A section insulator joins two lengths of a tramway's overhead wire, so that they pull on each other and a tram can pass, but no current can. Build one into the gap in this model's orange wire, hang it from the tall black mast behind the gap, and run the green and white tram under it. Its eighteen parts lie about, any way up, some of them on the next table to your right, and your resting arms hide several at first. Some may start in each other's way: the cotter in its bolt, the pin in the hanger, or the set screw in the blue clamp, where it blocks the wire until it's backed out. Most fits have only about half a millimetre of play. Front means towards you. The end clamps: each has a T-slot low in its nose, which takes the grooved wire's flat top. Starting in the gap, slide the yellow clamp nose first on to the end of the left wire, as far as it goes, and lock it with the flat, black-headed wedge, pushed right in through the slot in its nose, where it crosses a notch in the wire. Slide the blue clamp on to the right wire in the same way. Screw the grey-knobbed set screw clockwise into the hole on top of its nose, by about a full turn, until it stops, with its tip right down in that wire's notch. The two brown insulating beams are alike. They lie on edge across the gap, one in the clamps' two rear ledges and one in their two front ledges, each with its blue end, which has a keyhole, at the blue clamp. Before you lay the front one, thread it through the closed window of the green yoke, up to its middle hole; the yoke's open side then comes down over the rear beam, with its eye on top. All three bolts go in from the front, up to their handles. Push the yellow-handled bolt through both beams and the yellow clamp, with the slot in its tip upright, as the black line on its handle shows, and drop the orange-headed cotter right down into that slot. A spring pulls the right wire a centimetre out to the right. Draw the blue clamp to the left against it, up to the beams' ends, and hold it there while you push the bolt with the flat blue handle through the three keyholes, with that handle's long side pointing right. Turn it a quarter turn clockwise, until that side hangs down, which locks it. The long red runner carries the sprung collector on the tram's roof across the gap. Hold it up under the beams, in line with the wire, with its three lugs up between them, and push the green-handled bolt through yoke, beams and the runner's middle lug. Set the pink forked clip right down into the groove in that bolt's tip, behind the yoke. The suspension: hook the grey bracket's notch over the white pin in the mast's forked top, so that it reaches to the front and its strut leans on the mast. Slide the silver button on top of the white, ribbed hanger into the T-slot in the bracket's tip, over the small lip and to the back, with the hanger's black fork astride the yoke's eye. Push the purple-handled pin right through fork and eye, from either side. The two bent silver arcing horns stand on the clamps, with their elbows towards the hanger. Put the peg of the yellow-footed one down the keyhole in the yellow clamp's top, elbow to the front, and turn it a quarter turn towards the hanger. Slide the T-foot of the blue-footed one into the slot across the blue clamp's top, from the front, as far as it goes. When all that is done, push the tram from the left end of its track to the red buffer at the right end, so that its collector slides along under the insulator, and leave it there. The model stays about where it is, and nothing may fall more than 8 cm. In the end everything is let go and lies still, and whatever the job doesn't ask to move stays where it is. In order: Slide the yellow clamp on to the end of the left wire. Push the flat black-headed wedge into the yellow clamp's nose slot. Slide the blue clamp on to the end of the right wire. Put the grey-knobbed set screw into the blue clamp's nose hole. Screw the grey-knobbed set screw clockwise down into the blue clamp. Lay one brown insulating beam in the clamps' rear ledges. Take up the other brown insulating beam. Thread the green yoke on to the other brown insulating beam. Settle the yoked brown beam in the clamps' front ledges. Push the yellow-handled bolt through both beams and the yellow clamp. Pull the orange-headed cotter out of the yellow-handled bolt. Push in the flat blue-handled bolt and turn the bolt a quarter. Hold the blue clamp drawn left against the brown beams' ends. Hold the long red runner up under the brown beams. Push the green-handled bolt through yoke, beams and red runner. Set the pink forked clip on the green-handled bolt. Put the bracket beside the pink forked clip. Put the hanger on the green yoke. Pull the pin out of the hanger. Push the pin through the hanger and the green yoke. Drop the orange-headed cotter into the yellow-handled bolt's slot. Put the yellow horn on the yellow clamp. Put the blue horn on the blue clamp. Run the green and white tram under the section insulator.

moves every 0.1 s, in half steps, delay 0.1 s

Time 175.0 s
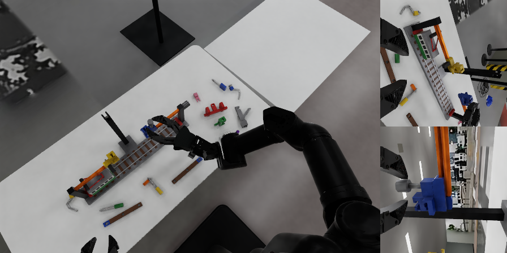C567 R453712340409494540460497408037e574667311 L427700240490556582599499513038e443622112

R505502507501464498500
R505500507500464500500
R503496511502464501500
R503500511502464501500
R501500507502464501500
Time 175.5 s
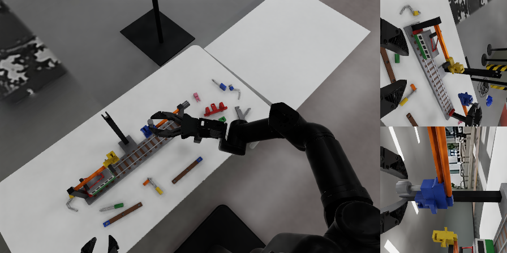C567 R454712340400494505495498400037e575667311 L427700240490556582599499513038e443622112

R499502506503464499500
R500500509501482498500
R499498511
hold
hold
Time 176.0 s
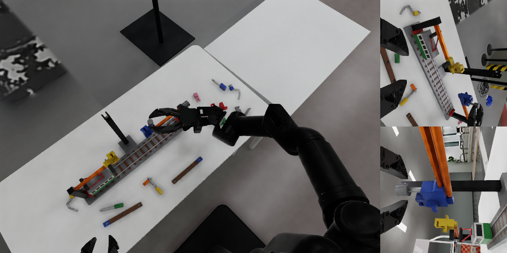C567 R453712340401495486514498401037e570670309 L427700240490556582599499513038e443622112

hold
R504502502
R504502502
R505502503
R505502503497500501500
R505502503497500501463
R502502501500500500463
R500500500500500500470
